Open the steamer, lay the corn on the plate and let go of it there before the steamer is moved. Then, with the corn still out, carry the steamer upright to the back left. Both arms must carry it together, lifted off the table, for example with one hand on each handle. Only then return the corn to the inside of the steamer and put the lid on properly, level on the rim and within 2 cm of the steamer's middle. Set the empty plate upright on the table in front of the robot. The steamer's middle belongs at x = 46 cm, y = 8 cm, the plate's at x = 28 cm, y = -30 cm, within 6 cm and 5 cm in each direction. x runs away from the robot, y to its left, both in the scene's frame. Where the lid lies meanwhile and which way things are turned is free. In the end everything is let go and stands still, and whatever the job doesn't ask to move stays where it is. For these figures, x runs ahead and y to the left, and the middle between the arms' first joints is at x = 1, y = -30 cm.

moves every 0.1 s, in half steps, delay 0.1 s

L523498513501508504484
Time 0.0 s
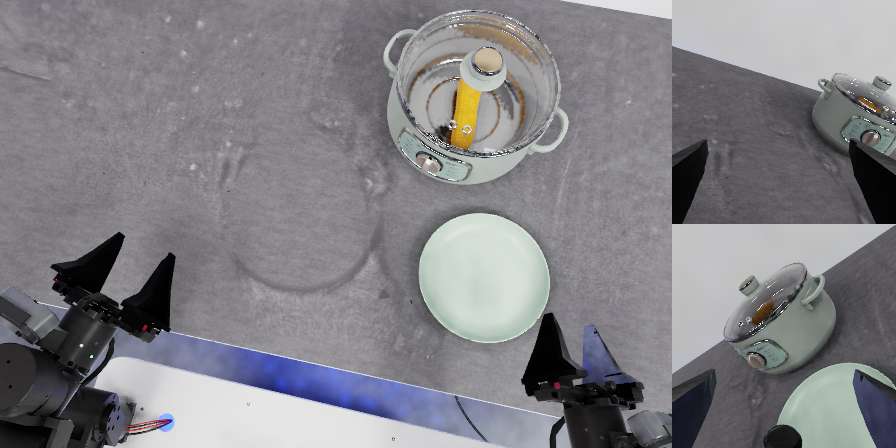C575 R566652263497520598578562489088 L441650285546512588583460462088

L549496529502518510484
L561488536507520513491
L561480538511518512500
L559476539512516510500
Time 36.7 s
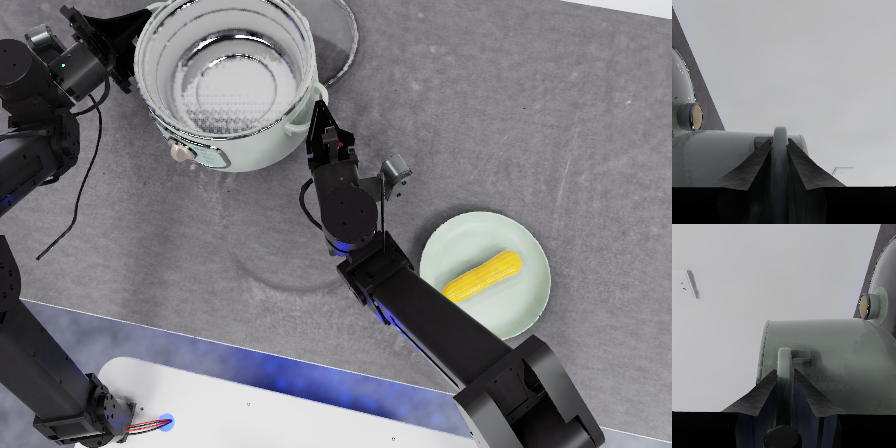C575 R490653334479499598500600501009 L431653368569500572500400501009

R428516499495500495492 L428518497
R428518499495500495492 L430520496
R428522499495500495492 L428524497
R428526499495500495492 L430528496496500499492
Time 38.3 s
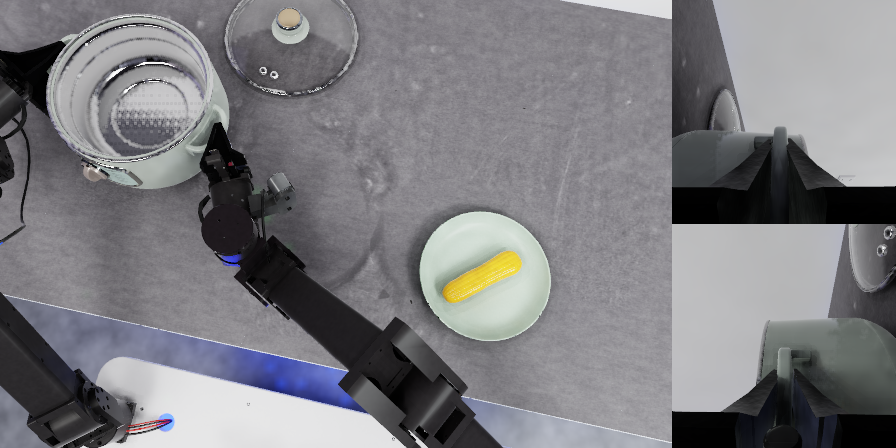C575 R455669333477500597500600500009 L396669366567500574499400500009

R500528500497500495492 L498526498
R500532500495500495492 L500530498
R500534500495500495492 L500532498
R500528500495500495492 L500526498
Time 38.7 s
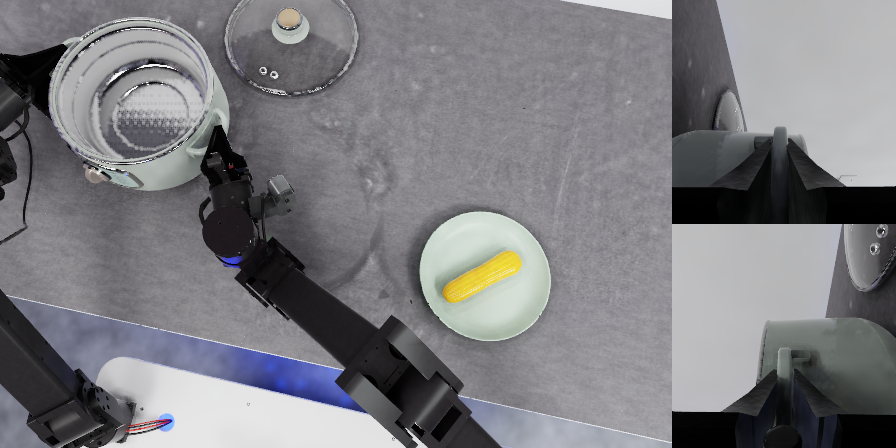C575 R455671333477499597499600501009 L396672366567499574499400500009

R500524500495500495492 L500522498
R500522500494500493492 L500520498
R500522500494500493492 L500520498
R500522500494500493492 L500520498
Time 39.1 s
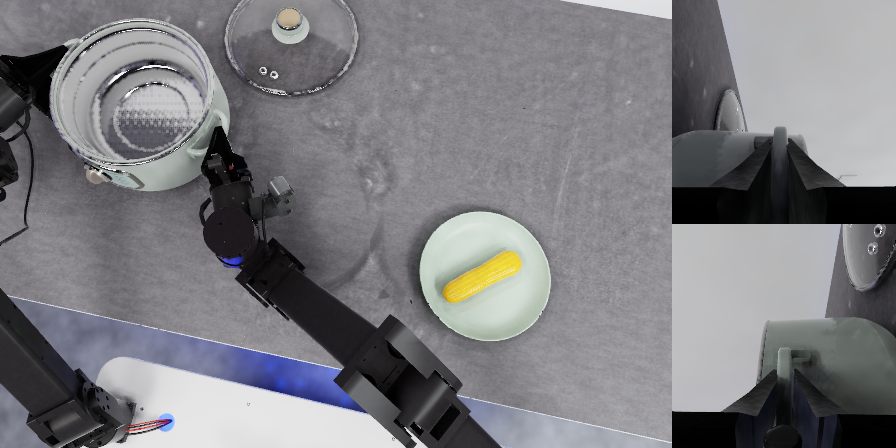C575 R455672333477499597499600501009 L396672366567499574499400500009

R500520500495500495492 L500520498
R500520500495500495492 L500518498
R500518500497500495492 L500518498
R502518500497500495492 L502516498
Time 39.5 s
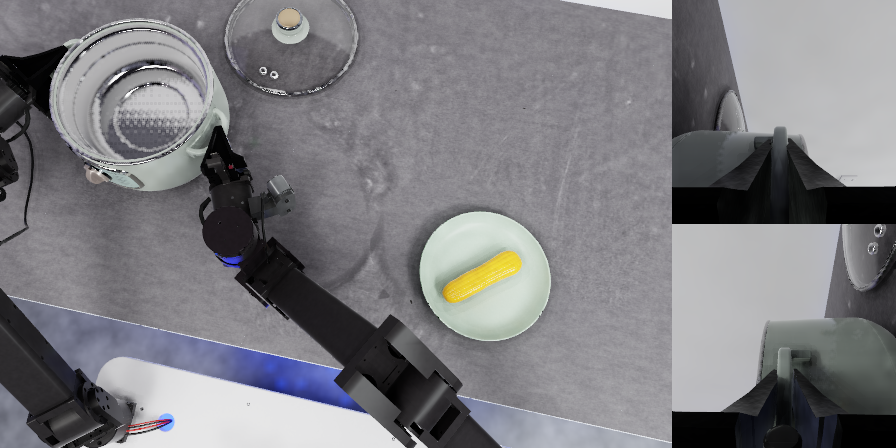C575 R455671334477499597499600501009 L395672366567499574499400500009

R502518498 L502514498
R502518498 L502514498
R502516500 L502514498
R502514498 L502514498
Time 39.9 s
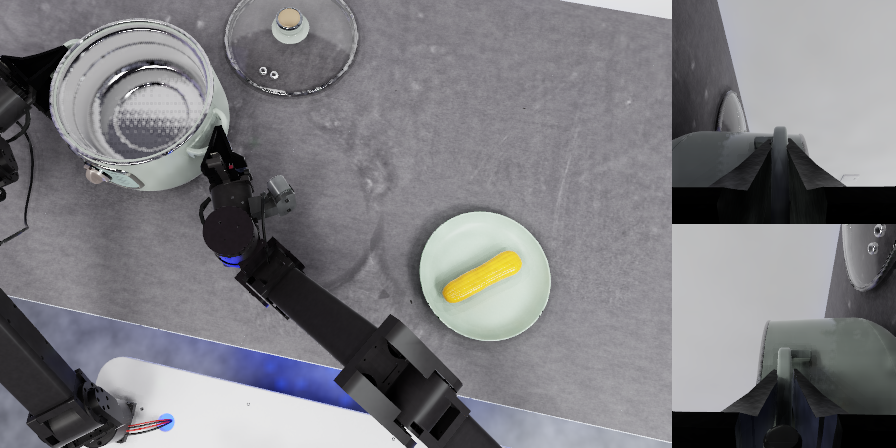C575 R455672334477499597499600501009 L395672366567499574500400499009

R502514498 L502512498
R502514498 L502512498494498499492
R500514500 L500512498493498497492
R500512500 L500512498495500497492
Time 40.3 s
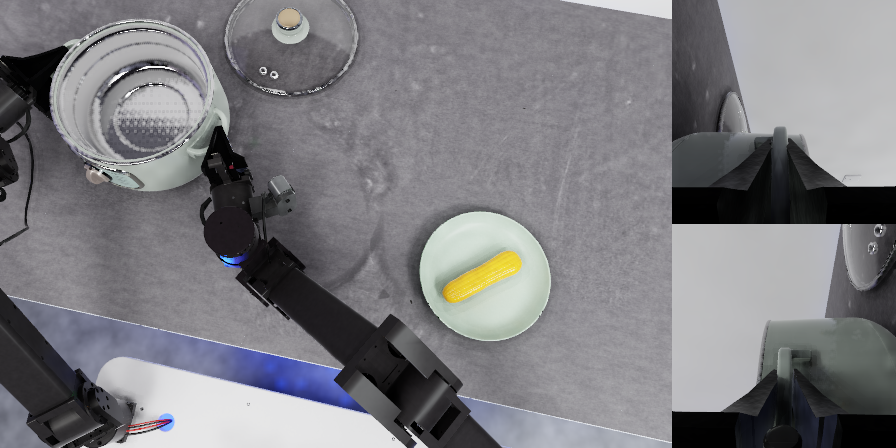C575 R455672334477499597499600501009 L395672366567500574501400499009

R500512500 L500510498495500497492
R500512500 L500510498495500497492
R500512500497500496540 L500510498493500495540
R500510500497500496540 L500510498495500497540
